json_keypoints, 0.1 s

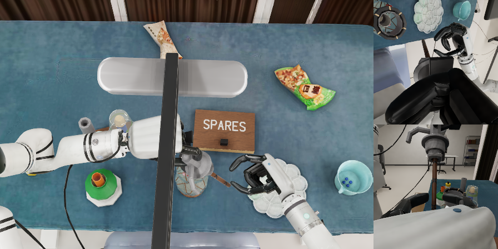R 314 -122 246, -2 100 -4, 100 2 0, 25, tips 2 100 118, -13 123 146, -18 70 92, -34 75 80, -51 77 69. L 310 -26 363, -25 -62 -74, 4 -77 63, 24, tips -2 98 117, 17 122 145, 20 69 88, 37 74 78, 53 77 69. Camera 7 -18 1209, 42 0 -91, 0 -100 0
{"right": {"points": [316.5, -242.1, 250.6, 291.7, -122.7, 245.7, 336.3, -121.7, 245.8], "thumb": [1.5, 100.4, 118.1], "index": [-12.6, 123.0, 146.2], "middle": [-17.9, 69.5, 92.4], "ring": [-34.4, 74.7, 80.3], "little": [-50.5, 77.0, 69.2]}, "left": {"points": [340.1, 48.3, 452.3, 311.4, -43.5, 377.2, 309.5, -9.4, 349.2], "thumb": [-1.9, 98.3, 116.9], "index": [16.5, 122.0, 145.4], "middle": [20.5, 68.8, 87.5], "ring": [37.1, 73.7, 77.7], "little": [53.1, 77.5, 69.0]}}

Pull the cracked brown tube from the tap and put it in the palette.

{"right": {"points": [311.6, -236.9, 253.9, 288.8, -117.3, 251.5, 330.6, -116.6, 251.7]}, "left": {"points": [337.2, 49.2, 449.4, 308.1, -38.2, 371.2, 306.5, -16.7, 352.9], "thumb": [-1.8, 98.1, 117.2], "index": [16.5, 121.4, 145.3]}}
